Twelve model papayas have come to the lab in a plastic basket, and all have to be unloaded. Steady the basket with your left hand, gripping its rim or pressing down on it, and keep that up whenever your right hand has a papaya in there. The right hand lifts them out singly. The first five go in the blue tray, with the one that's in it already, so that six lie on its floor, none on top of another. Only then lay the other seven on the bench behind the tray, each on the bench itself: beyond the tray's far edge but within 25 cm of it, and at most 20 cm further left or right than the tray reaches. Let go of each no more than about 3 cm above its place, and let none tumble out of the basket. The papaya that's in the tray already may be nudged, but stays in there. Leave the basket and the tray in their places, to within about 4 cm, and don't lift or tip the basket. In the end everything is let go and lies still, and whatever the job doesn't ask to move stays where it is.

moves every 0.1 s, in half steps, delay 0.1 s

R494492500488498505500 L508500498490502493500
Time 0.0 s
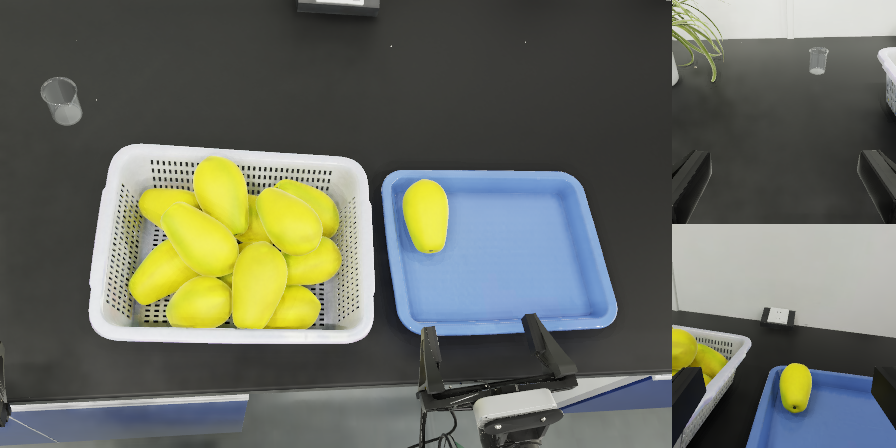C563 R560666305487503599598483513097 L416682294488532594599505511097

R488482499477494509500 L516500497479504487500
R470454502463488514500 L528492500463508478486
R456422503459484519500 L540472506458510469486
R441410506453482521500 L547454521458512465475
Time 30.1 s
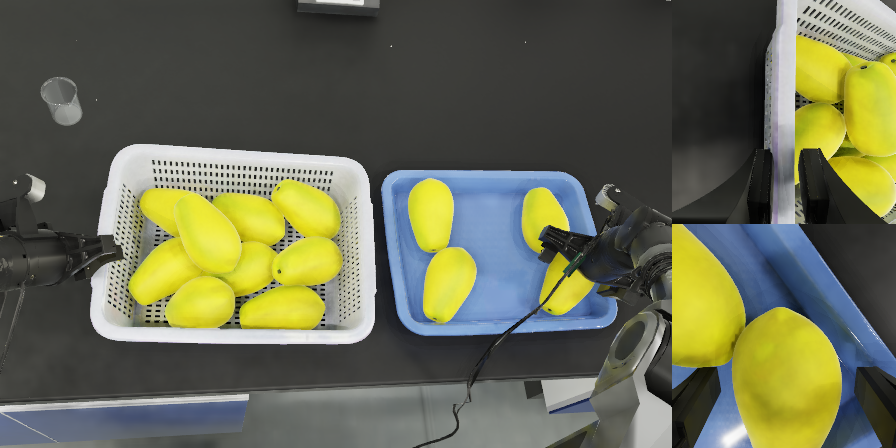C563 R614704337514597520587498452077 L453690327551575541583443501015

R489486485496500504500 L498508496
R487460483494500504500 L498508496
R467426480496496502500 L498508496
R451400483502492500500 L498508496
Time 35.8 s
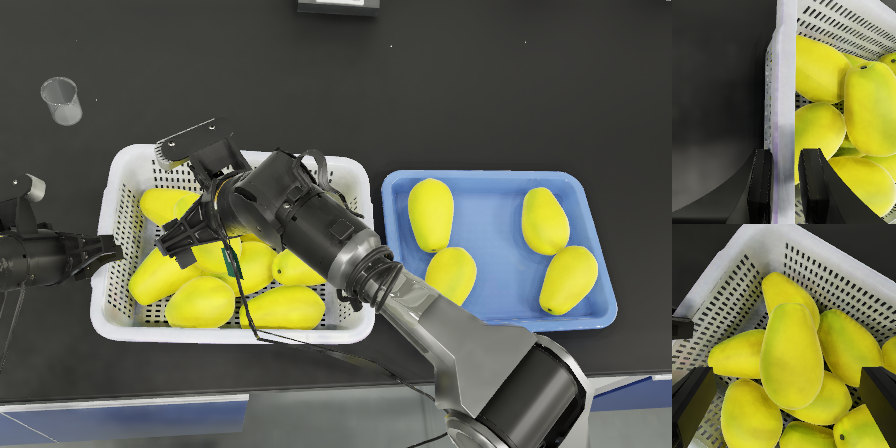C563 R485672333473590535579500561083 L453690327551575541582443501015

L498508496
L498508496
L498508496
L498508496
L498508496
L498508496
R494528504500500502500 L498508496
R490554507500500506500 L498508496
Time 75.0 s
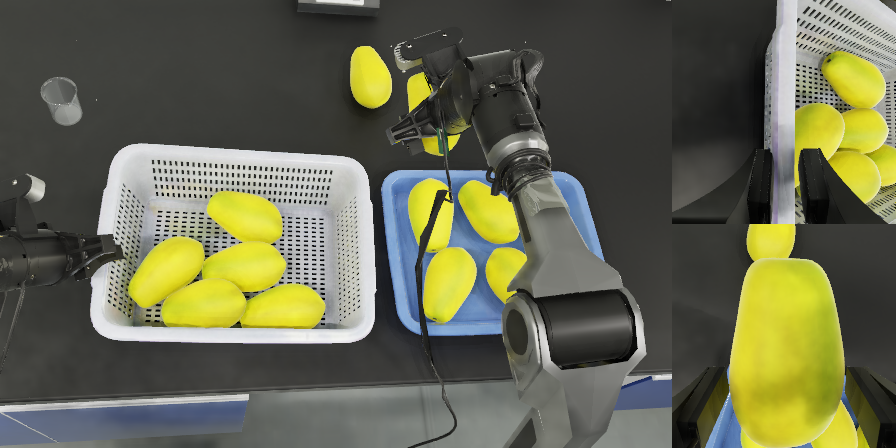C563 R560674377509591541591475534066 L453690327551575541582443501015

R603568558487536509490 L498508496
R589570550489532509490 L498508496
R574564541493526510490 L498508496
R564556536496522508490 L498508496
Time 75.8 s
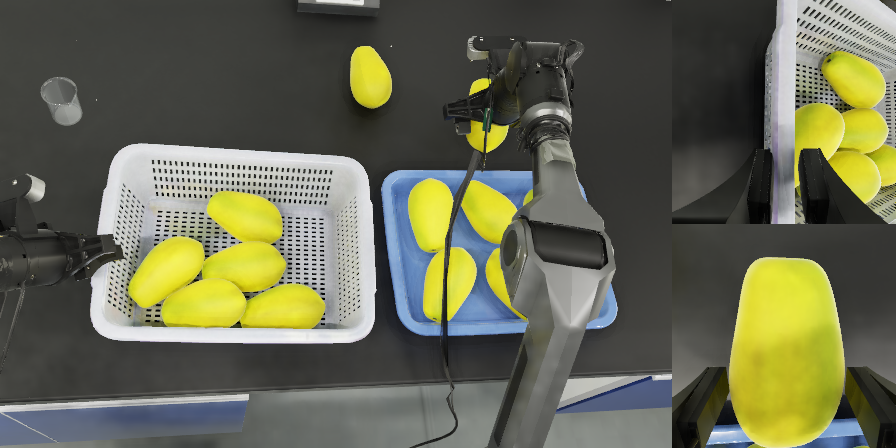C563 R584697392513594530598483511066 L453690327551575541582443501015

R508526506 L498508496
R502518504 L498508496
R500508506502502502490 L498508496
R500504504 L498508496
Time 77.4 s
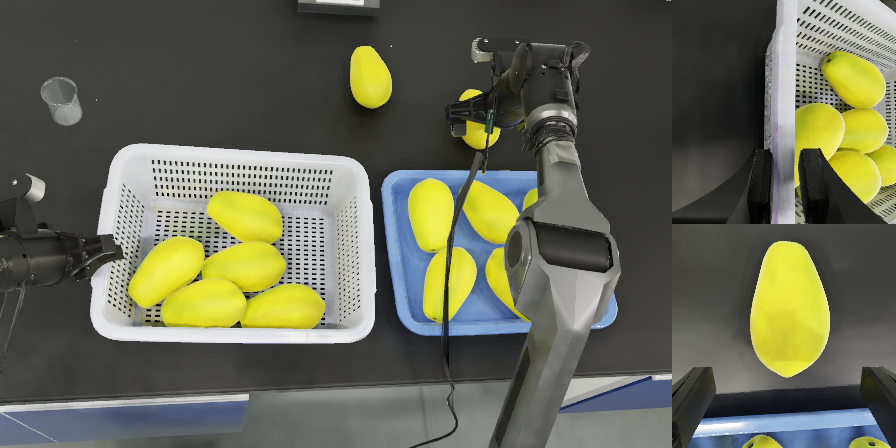C563 R582693389511595530598486510084 L453690327551575541582443501015

R356424433512484529500 L498508496
R352432433512482531500 L498508496
R348450432510480531500 L498508496
R344466430508478531500 L498508496
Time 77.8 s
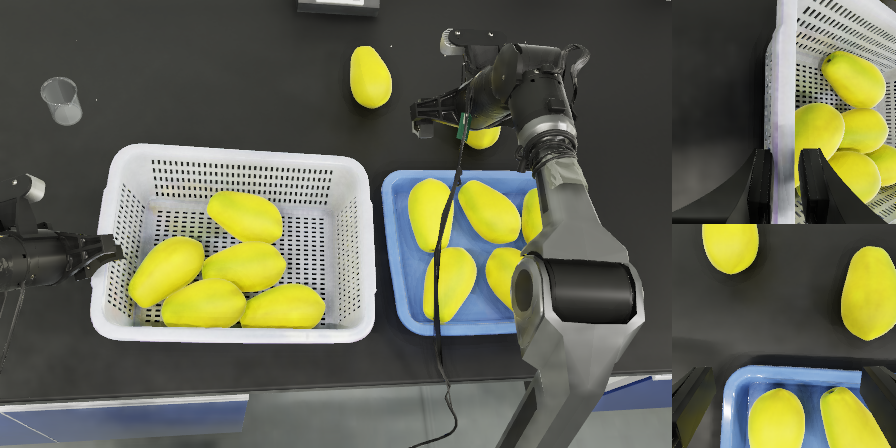C563 R560679378495593536598498518084 L453690327551575541582443501015

R340484428506476532506 L498508496
R338496428504472532506 L498508496
R338510428502470534500 L498508496
R338520426500470534500 L498508496
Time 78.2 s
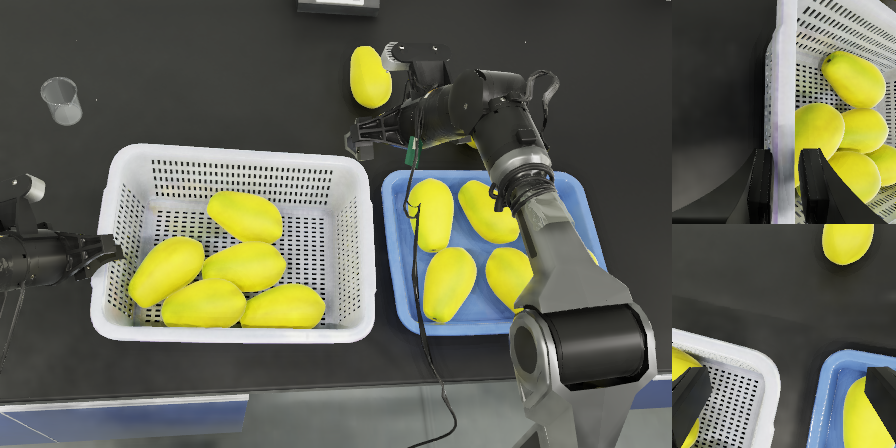C563 R532673363473589537593514535089 L453690327551575541582443501015

R344530426496470530500 L498508496
R350536429492470526500 L498508496
R377536440493474516500 L498508496
R405532452493478510500 L498508496
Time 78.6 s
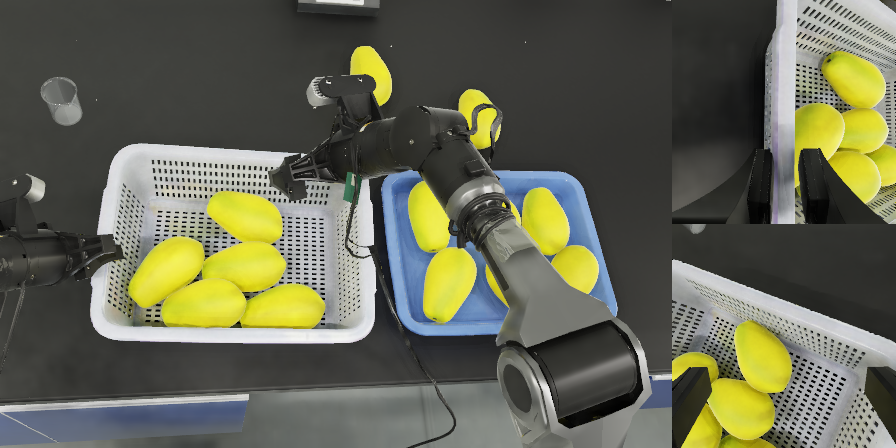C563 R511675352457585531584525549089 L453690327551575541582443501015

R443528474494488506500 L498508496
R471526490494496506500 L498508496
R484526499494502506500 L498508496
R488526501494502504500 L498508496
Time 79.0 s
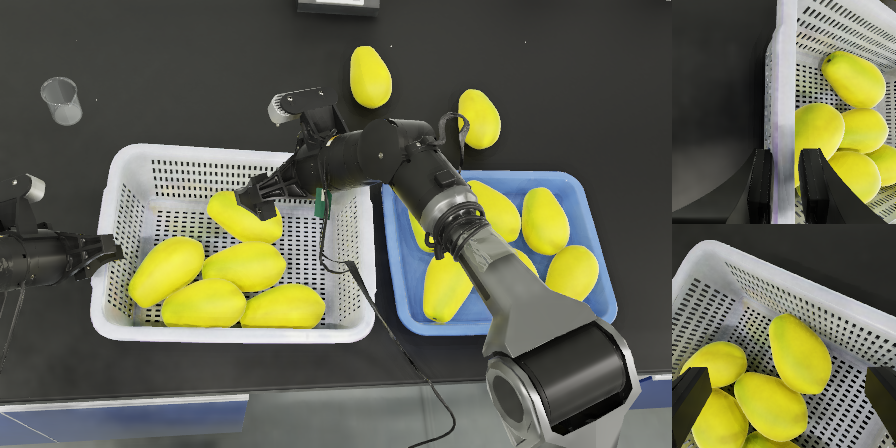C563 R503676347453584528579526556089 L453690327551575541582443501015

R488526499494502504500 L498508496
R488526499492502503500 L498508496
R490522497494502504500 L498508496
R494512498 L498508496
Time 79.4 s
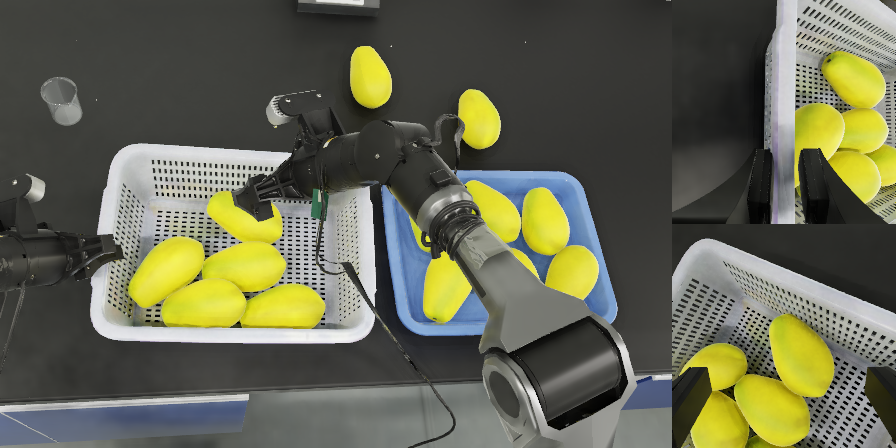C563 R502678348453584526579528554089 L453690327551575541582443501015

R496504500 L498508496
L498508496
L498508496
L498508496
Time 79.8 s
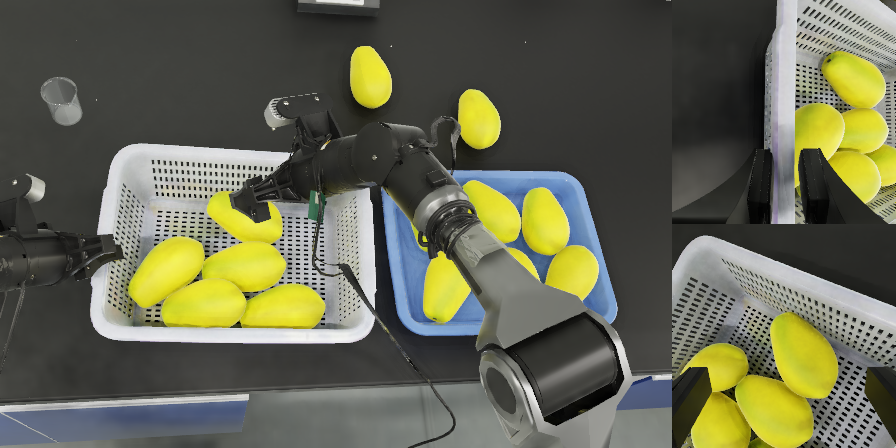C563 R501679347452584526579529554089 L453690327551575541582443501015

L498508496
R498520506504500500500 L498508496
R497544512508502500500 L498508496
R495576510506500498494 L498508496
R494596506504498496494 L498508496
R488594501502496496500 L498508496
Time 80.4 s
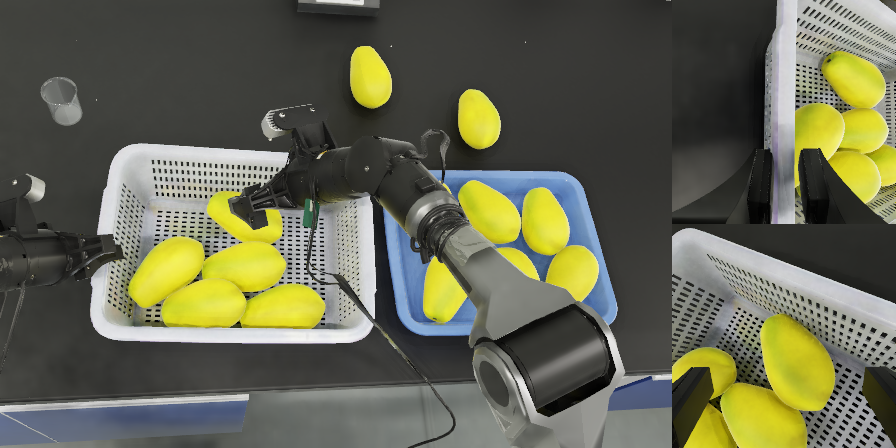C563 R501689349453583528579527554084 L453690327551575541582443501015

R484586499500494498500 L498508496
R484566497500494498500 L498508496
R484554497 L498508496
R486540495500494498500 L498508496
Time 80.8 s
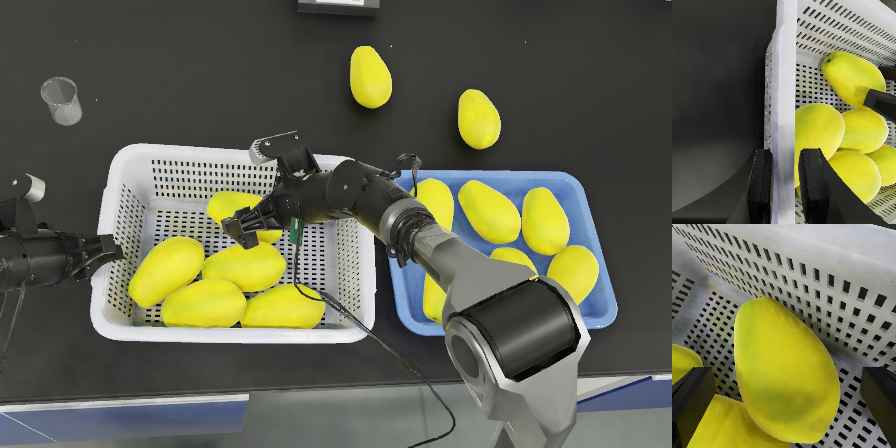C563 R498702349453584527578526556084 L453690327551575541582443501015

R488532495 L498508496
R494518494498496500465 L498508496
R498506494498496500465 L498508496
R502502494498498500477 L498508496
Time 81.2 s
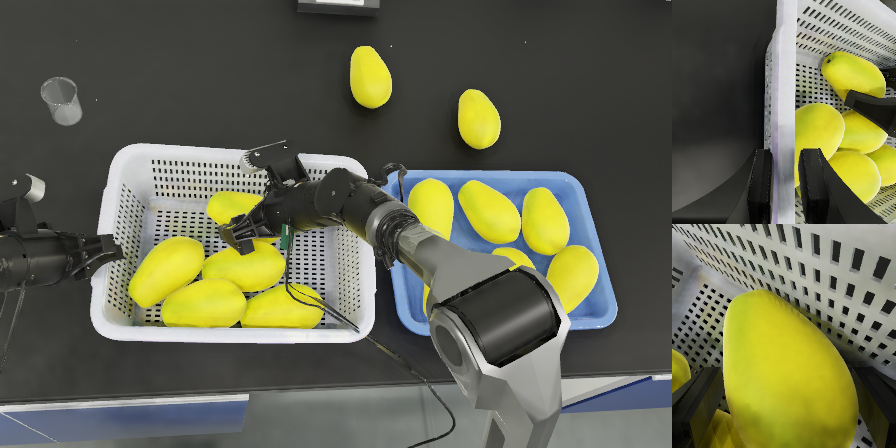C563 R496706348452584527577526558072 L453690327551575541582443501015

R504502496498498498477 L498508496
R504502496498498498477 L498508496
R511480491 L498508496
R517460487496498498490 L498508496
R523430485494498496490 L498508496
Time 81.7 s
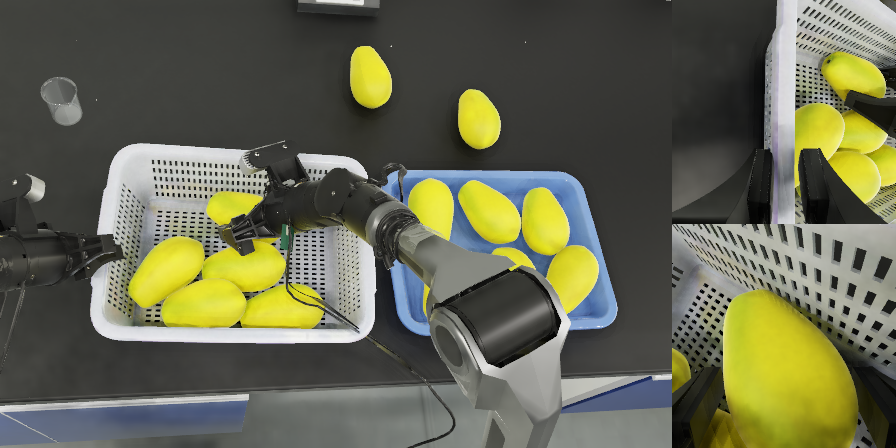C563 R496706348453584526577525558072 L453690327551575541582443501015

R527406486496500494490 L498508496
R525370492502502492490 L498508496
R524346497506504492490 L498508496
R516360505508504497490 L498508496
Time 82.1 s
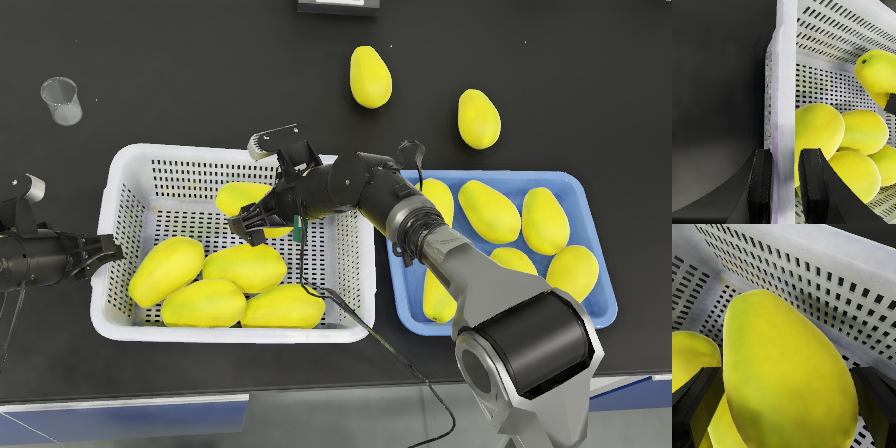C563 R500691346456586525578524558072 L453690327551575541582443501015

R507386508510506499490 L498508496
R506434506506504500490 L498508496
R504464504 L498508496
R502480502 L498508496
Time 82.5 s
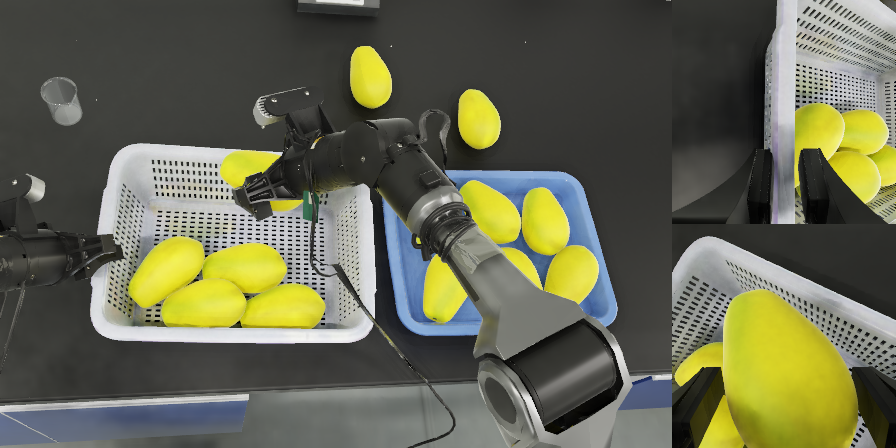C563 R501676347457586528579521557072 L453690327551575541582443501015

R502484504 L498508496
R502484506 L498508496
R502484506 L498508496
R502486506 L498508496
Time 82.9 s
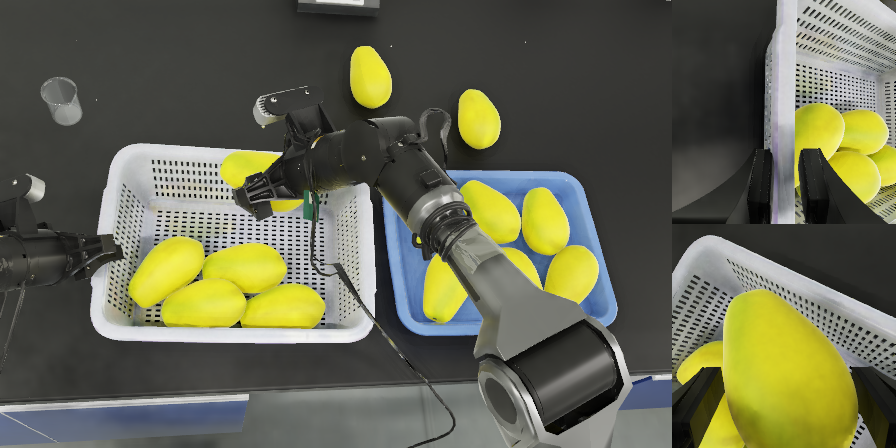C563 R501675347457586528579521557072 L453690327551575541582443501015

R502488504 L498508496
R502494502 L498508496
L498508496
L498508496
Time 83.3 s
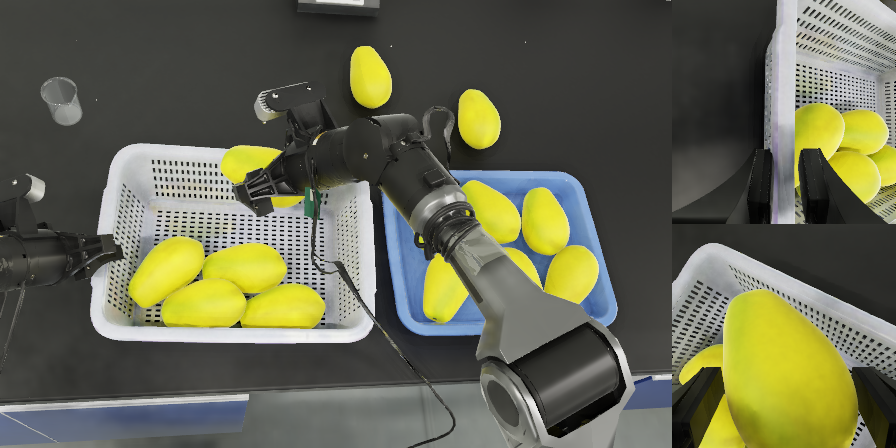C563 R501674348457585530580520557072 L453690327551575541582443501015

L498508496
R506498530504508500490 L498508496
R510496561508514498490 L498508496
R520500605514532497490 L498508496
R528508636520546495490 L498508496
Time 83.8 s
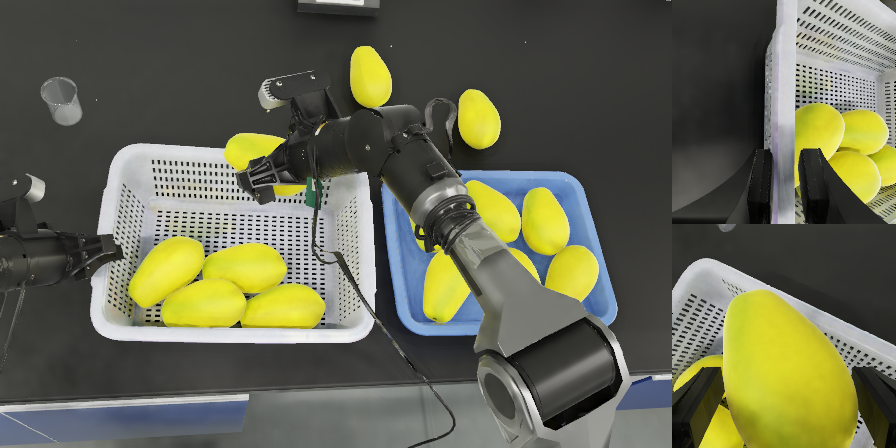C563 R502672353459585534582519554072 L453690327551575541582443501015

R530514656526556496490 L498508496
R530516664530558496490 L498508496
R528524662534556498490 L498508496
R526530658536554498490 L498508496
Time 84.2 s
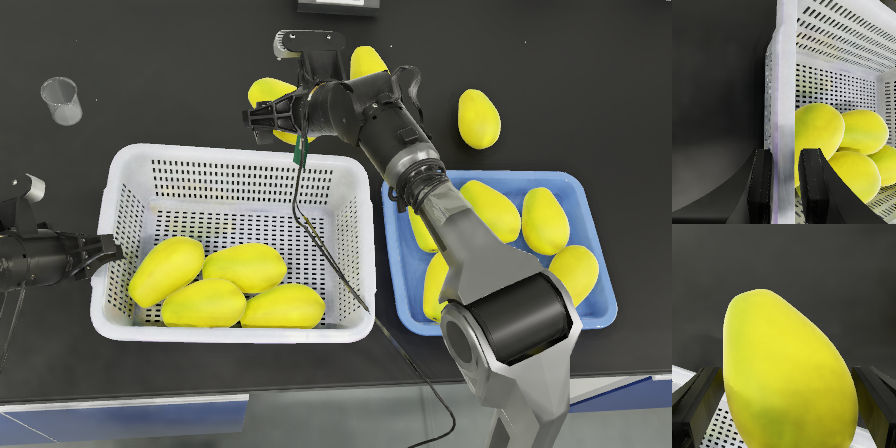C563 R506677377476582552595511528072 L453690327551575541582443501015

R523536642536546500490 L498508496
R518538627536540500490 L498508496
R510538605534530500490 L498508496
R502532590534524500490 L498508496
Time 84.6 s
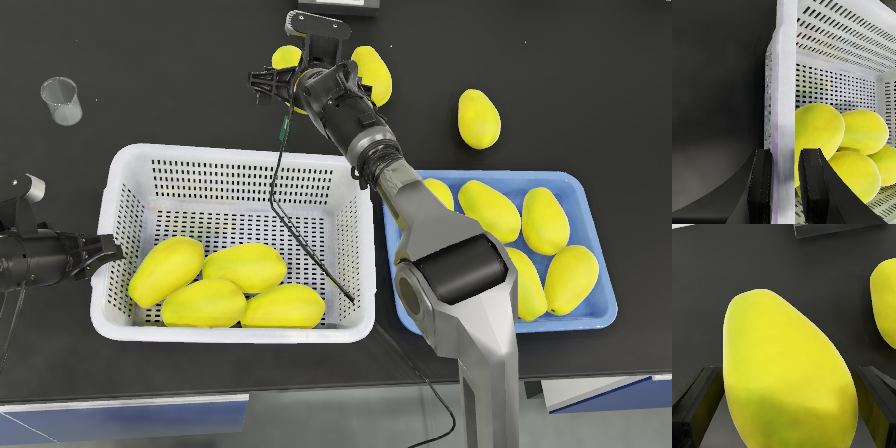C563 R511692400497574567600507497072 L453690327551575541582443501015

R496526572528514500490 L498508496
R488520559524508499490 L498508496
R485510545518500499490 L498508496
R486502539516496497490 L498508496
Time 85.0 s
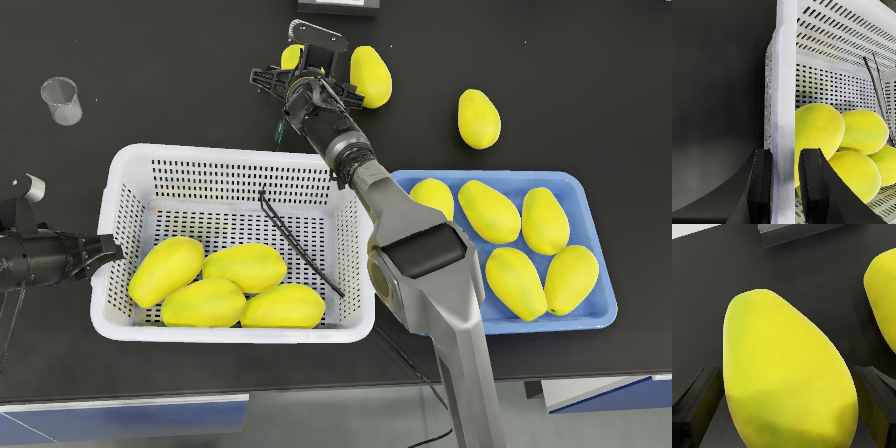C563 R513705409504570572599508486072 L453690327551575541582443501015

R486492531514494497490 L498508496
R488484529514494497490 L498508496
R490478525514492497490 L498508496
R495484522512494495490 L498508496
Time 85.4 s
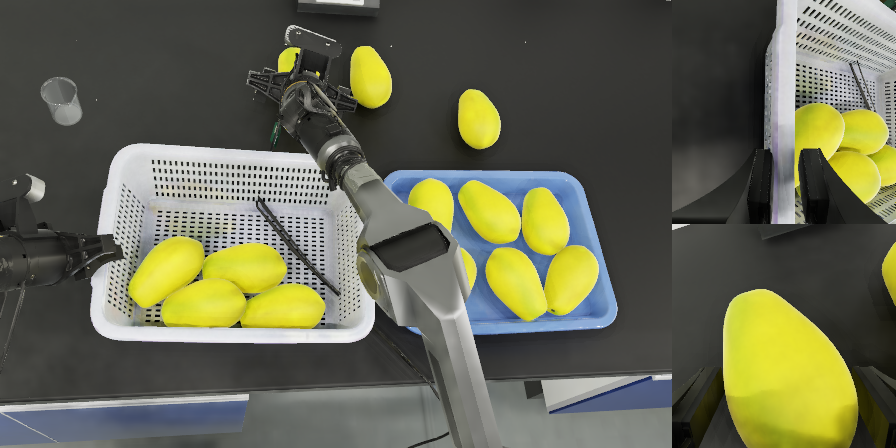C563 R511709412504568573599509486072 L453690327551575541582443501015

R497484516510494495514 L498508496
R497484512508494495513 L498508496
R498482508508494495510 L498508496
R497468510510494495500 L498508496
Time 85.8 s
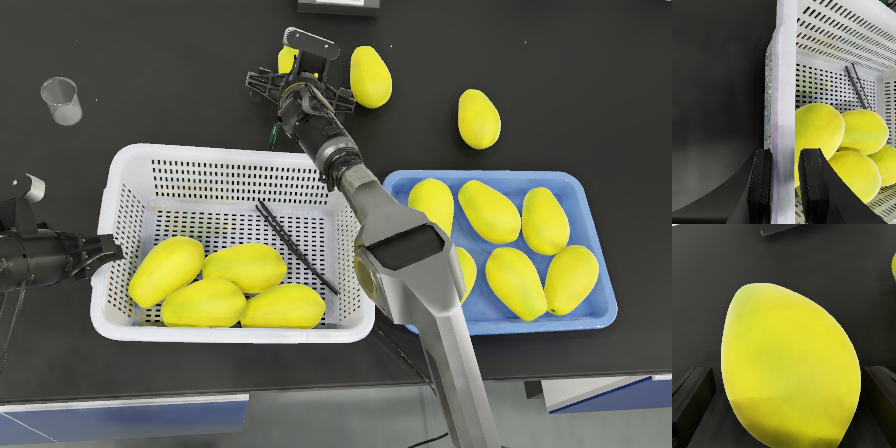C563 R512712413504569572599508486084 L453690327551575541582443501015

R497458512512494497500 L498508496
R495458512512494495500 L498508496
R498448496510494497500 L498508496
R499442482506494496500 L498508496
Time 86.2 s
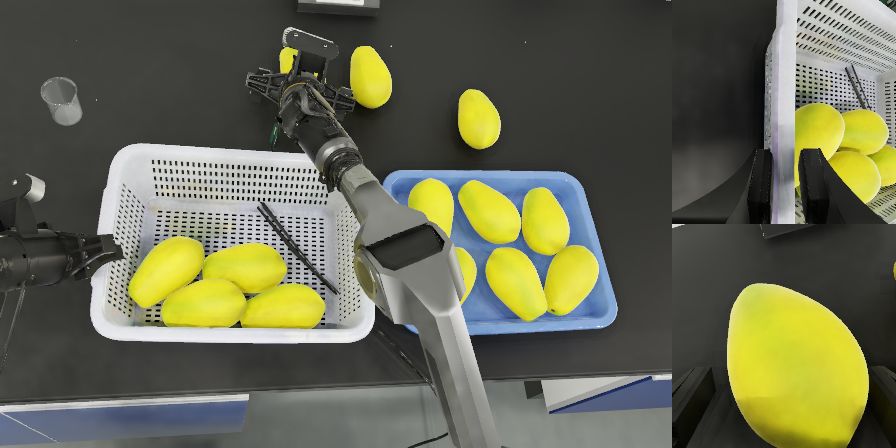C563 R512710413504567574599507488084 L453690327551575541582443501015

R491436443496492500500 L498508496
R485436413488490501500 L498508496
R471434378480482499500 L498508496
R463432357474476498500 L498508496
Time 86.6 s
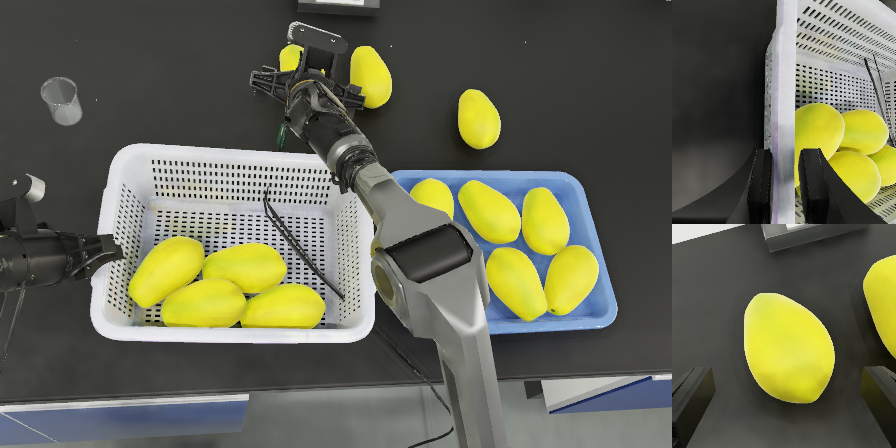C563 R512697402501570572599507492084 L453690327551575541582443501015

R458440343470470496500 L498508496
R460450337466466494500 L498508496
R462466333464464494500 L498508496
R464476331462462492500 L498508496
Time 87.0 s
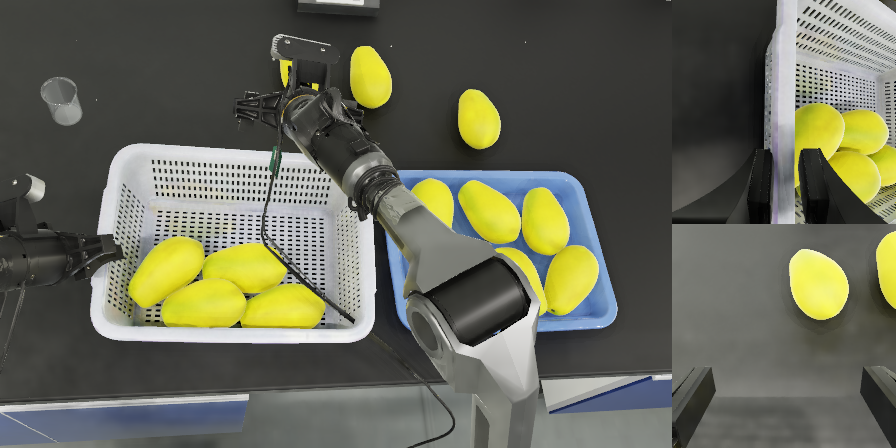C563 R505682376489579560599507509084 L453690327551575541582443501015

R462488329462458492500 L498508496
R463496327463456490500 L498508496
R461504325463452490500 L498508496
R461508323461452490500 L498508496
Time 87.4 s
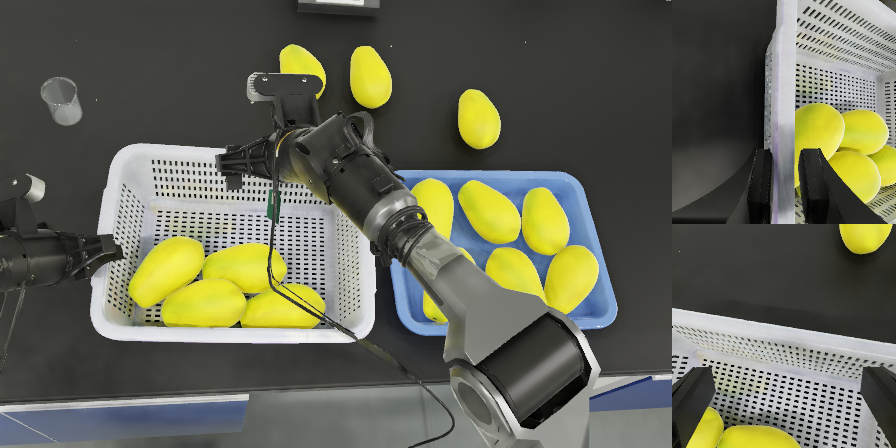C563 R500675353481586546596506528084 L453690327551575541582443501015

R460512331465450490500 L498508496
R460516339471452490500 L498508496
R466522370479460491500 L498508496
R471528394483470491500 L498508496
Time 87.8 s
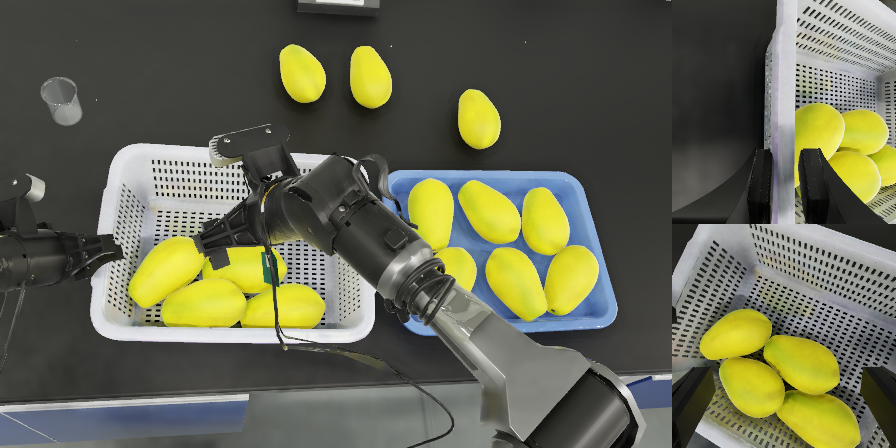C563 R494669325472591530584508554084 L453690327551575541582443501015

R482534435485482491500 L498508496
R490540461484492493500 L498508496
R495542478484496493500 L498508496
R497542482484498493500 L498508496
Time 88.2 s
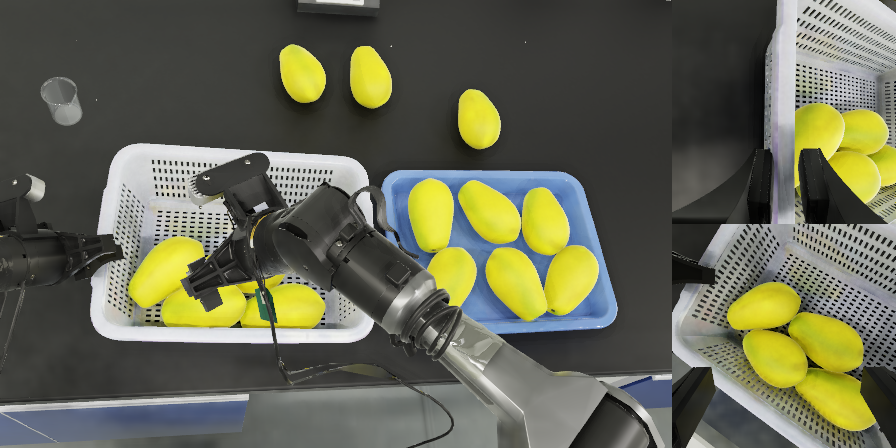C563 R493668319471591528580508559084 L453690327551575541582443501015

R495542484484498493500 L498508496
R495542486484498493500 L498508496
R497538488486498493500 L498508496
R499528490490498493500 L498508496
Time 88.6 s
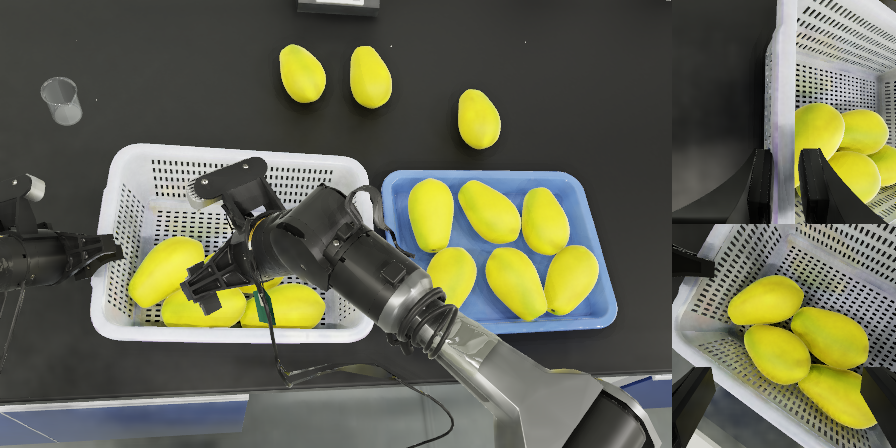C563 R492670318471593525580509559084 L453690327551575541582443501015

R500514494494498496500 L498508496
R500506496 L498508496
L498508496
L498508496
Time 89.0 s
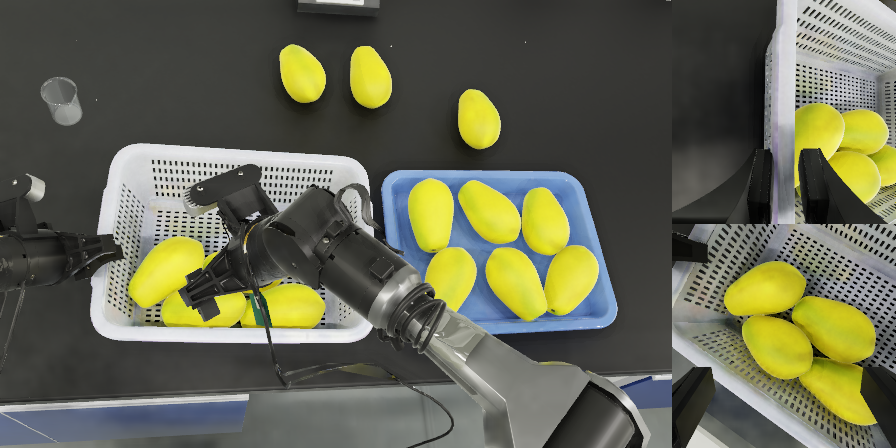C563 R492673317473594521580509560084 L453690327551575541582443501015

L498508496
R502512506496496504500 L498508496
R501524512491492509500 L498508496
R509532521489482515496 L498508496
R510534527487476521500 L498508496
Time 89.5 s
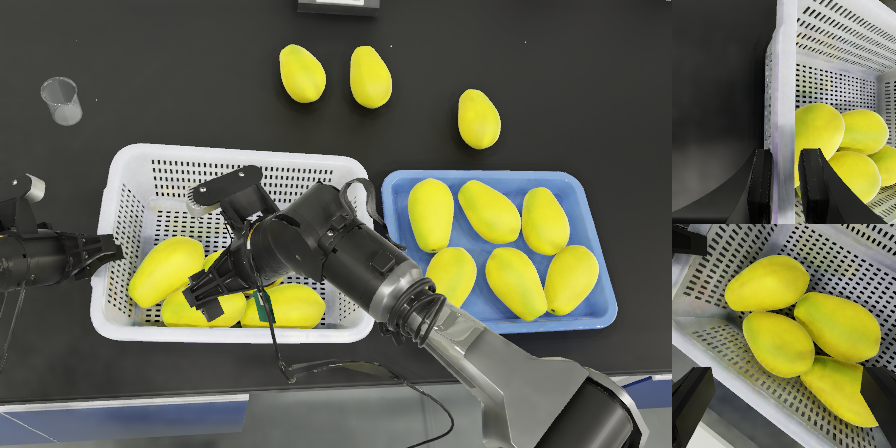C563 R493675317471594516577513562084 L453690327551575541582443501015

R514534533488472525500 L498508496
R514534533488470529500 L498508496
R514534533490470533500 L498508496
R514532531490468535500 L498508496
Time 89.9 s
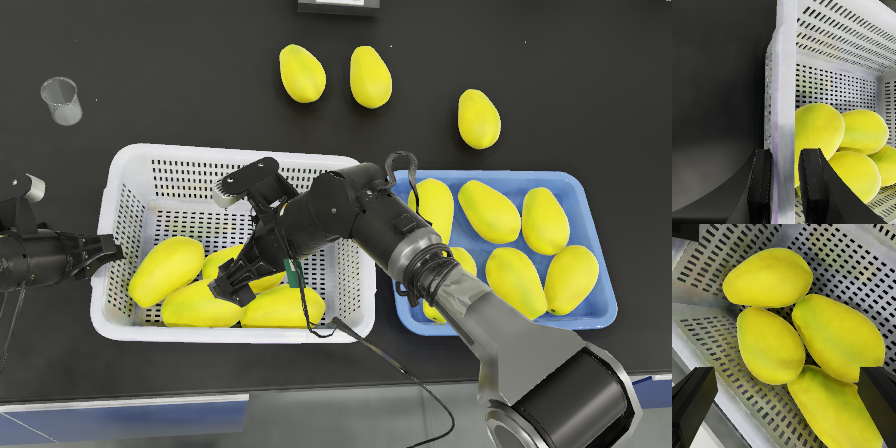C563 R497683323456590502561529573081 L453690327551575541582443501015

R514532529492468538500 L498508496
R515532523491468542500 L498508496
R515536519491470542500 L498508496
R515536519493472542500 L498508496
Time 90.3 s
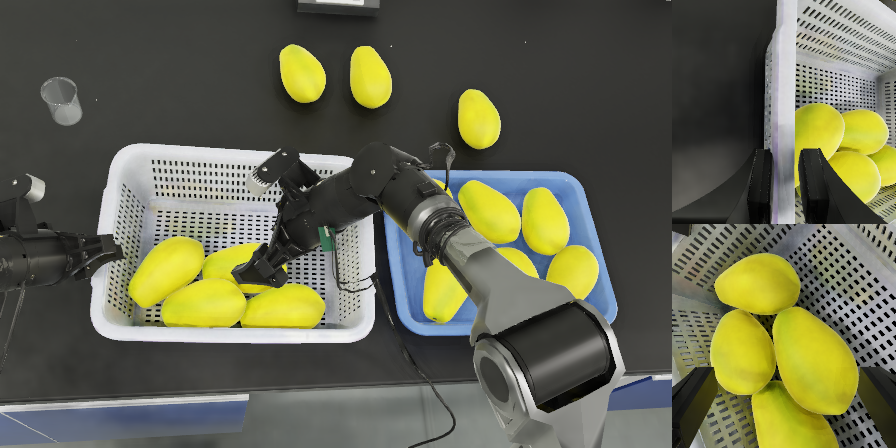C563 R500689330442581494545538581081 L453690327551575541582443501015

R509538513494482534500 L498508496
R503536508493490524500 L498508496
R491528489491492517500 L498508496
R479522479491494513500 L498508496
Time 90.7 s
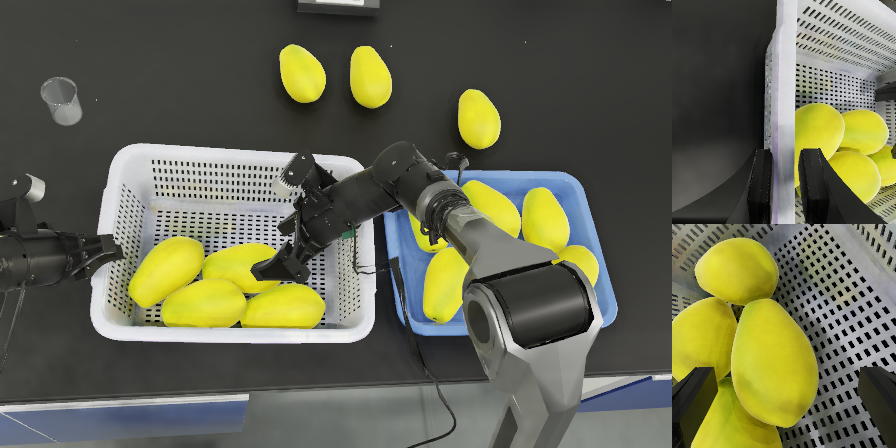C563 R504701335434574487531542585081 L453690327551575541582443501015

R476514472491494511500 L498508496
R474514470491494509500 L498508496
R476516470490494507500 L498508496
R476510470490496507500 L498508496
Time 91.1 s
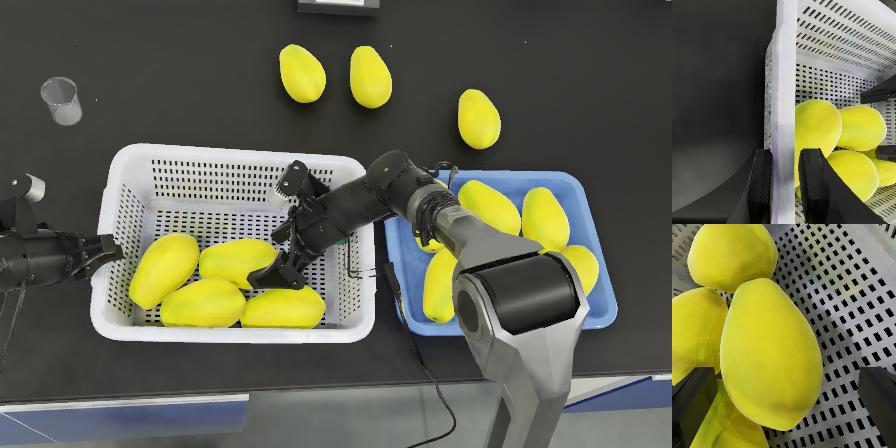C563 R502705333434574485528542586081 L453690327551575541582443501015

R482496475489498509468 L498508496
R486494475489498509468 L498508496
R487492477489498509482 L498508496
R489490477489500509483 L498508496
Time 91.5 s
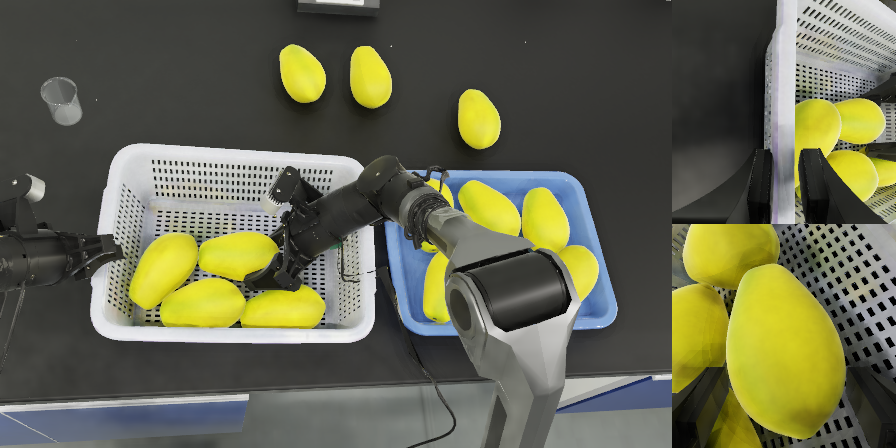C563 R501706333433573485527542587067 L453690327551575541582443501015

R489490477488500507483 L498508496
R495476480488500507490 L498508496
R501460484488500507490 L498508496
R507444488490500505490 L498508496
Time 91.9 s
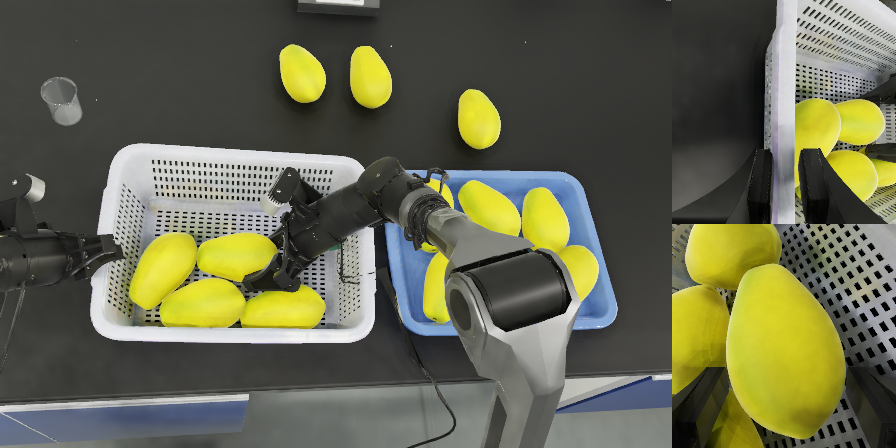C563 R500706332433572484527545585067 L453690327551575541582443501015

R510430497494502506490 L498508496
R515412509500508504490 L498508496
R517402517502512502490 L498508496
R528390532506522500490 L498508496
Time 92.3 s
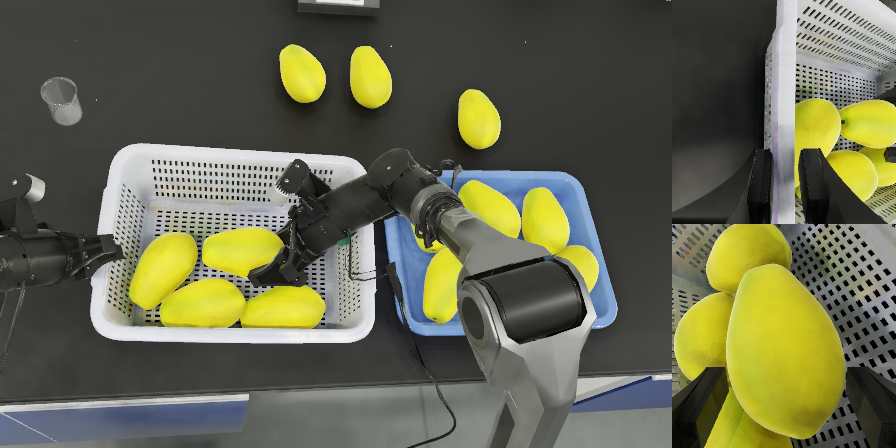C563 R503697333433572486531546583067 L453690327551575541582443501015

R540384541508528498490 L498508496
R554384559510538497490 L498508496
R564386572512542497490 L498508496
R556408566510536501490 L498508496
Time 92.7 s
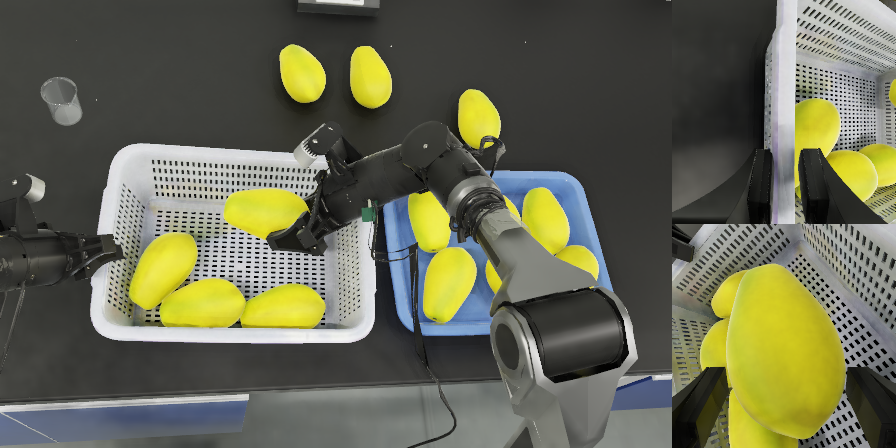C563 R511682341434575502548540578067 L453690327551575541582443501015

R547426553506528502490 L498508496
R526450530504516504490 L498508496
R511464517504508504490 L498508496
R502470508504504504490 L498508496
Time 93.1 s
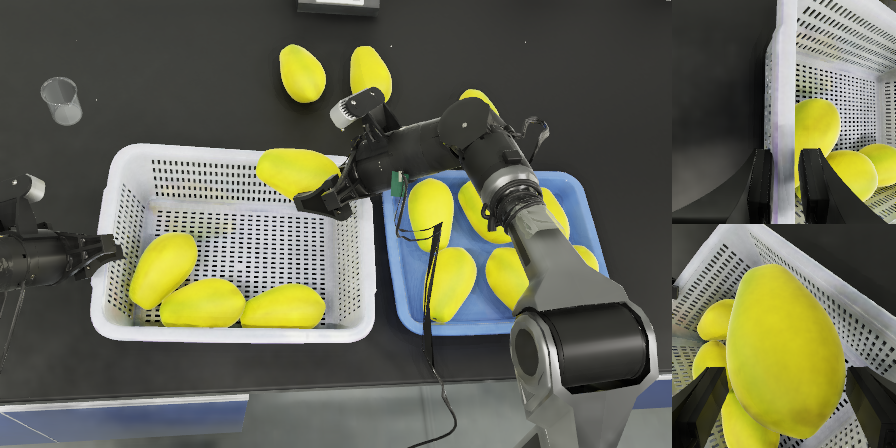C563 R516676347436576510557539573067 L453690327551575541582443501015

R500472508506504504490 L498508496
R500472508506504504490 L498508496
R500472508506504504490 L498508496
R500476508506504504490 L498508496
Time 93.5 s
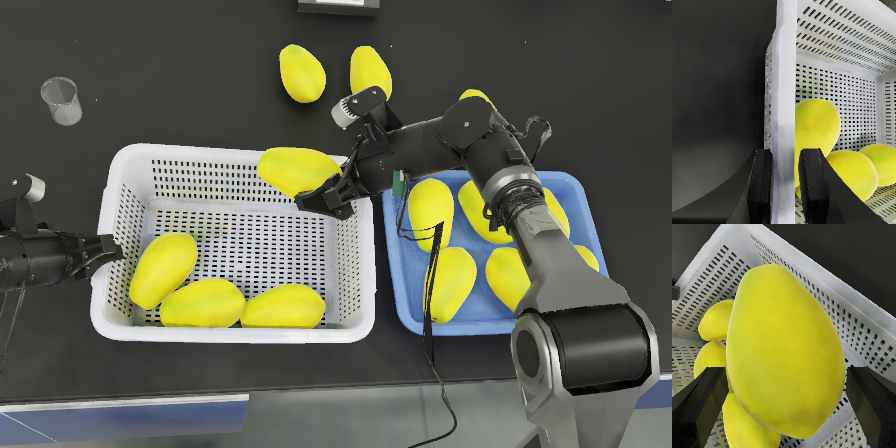C563 R516675347436576510557538573067 L453690327551575541582443501015

R498484506 L498508496
R498492504 L498508496
R498496504 L498508496
L498508496
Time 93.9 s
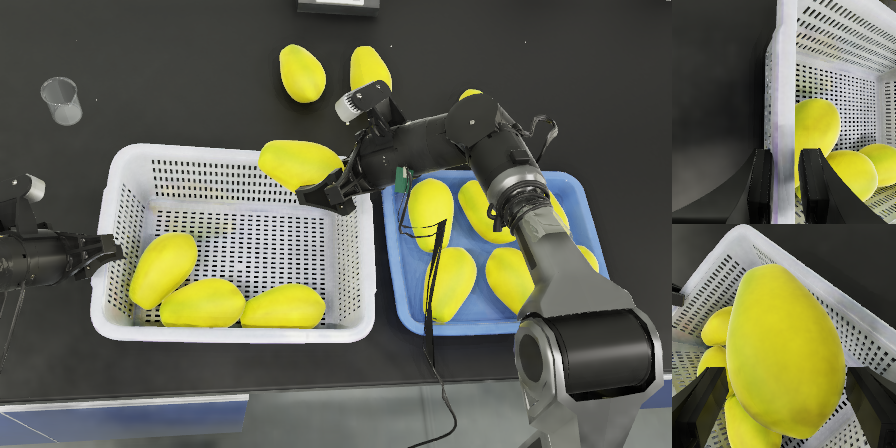C563 R516673348435575512557538573067 L453690327551575541582443501015

L498508496
L498508496
L498508496
R523498523502512496490 L498508496
R545496547503524490490 L498508496
R574496573505542482490 L498508496
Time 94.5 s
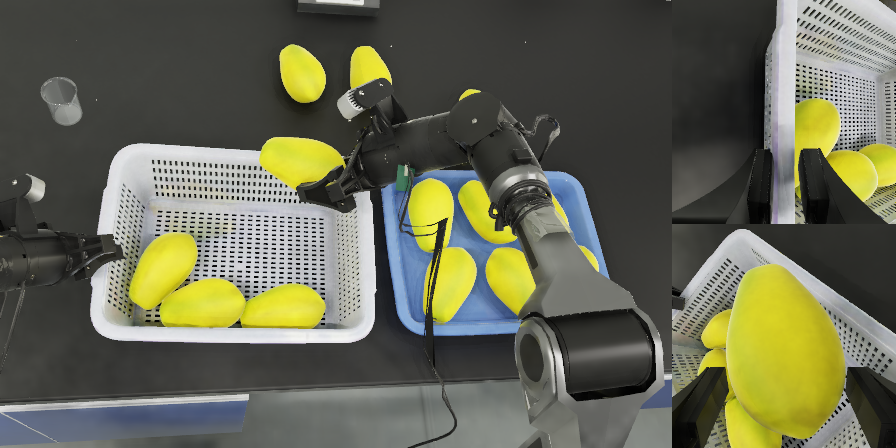C563 R517672349435575514559538571067 L453690327551575541582443501015

R591500586506556474490 L498508496
R598512592506564470490 L498508496
R600518594508568468490 L498508496
R602534599512568469490 L498508496
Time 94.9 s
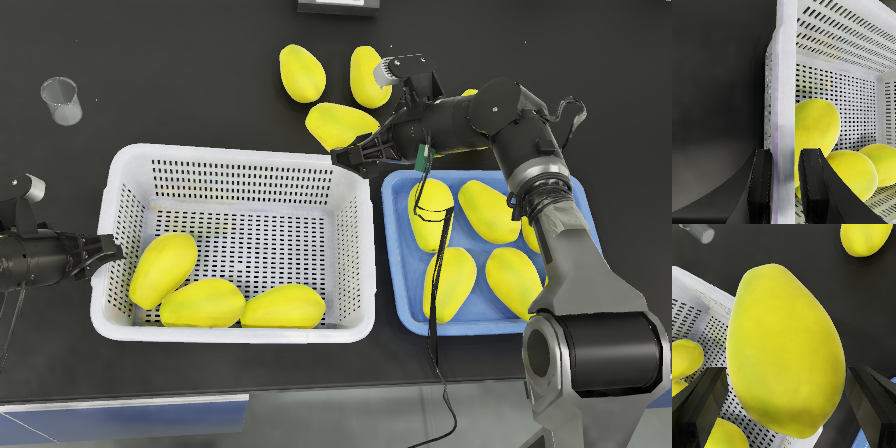C563 R532672363455582534584527547067 L453690327551575541582443501015

R602544601516568469490 L498508496
R598562598518566467490 L498508496
R592572594520562465490 L498508496
R577576581520554467490 L498508496
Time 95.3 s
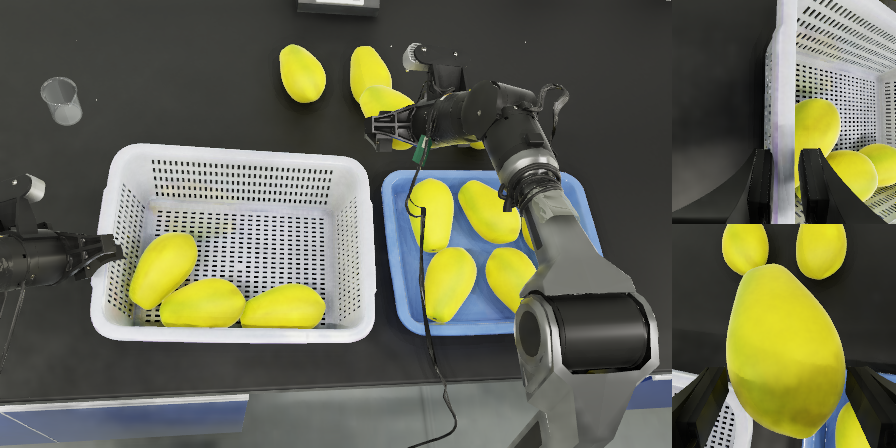C563 R547682376484587548599511512067 L453690327551575541582443501015

R562576570520546469490 L498508496
R544572563519532477490 L498508496
R532570560519518483490 L498508496
R519558549517504487490 L498508496
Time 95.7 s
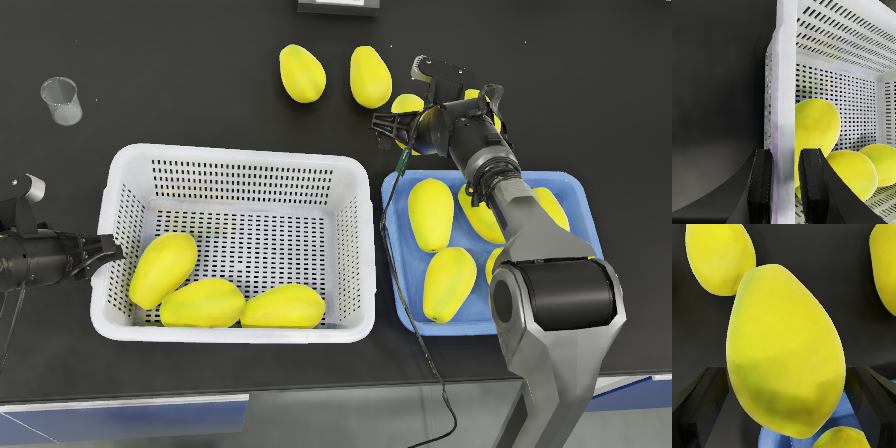C563 R554697383505587550599502487067 L453690327551575541582443501015

R512548539515496489490 L498508496
R506528530513492489490 L498508496
R504516526513490489490 L498508496
R503500524513488491519 L498508496
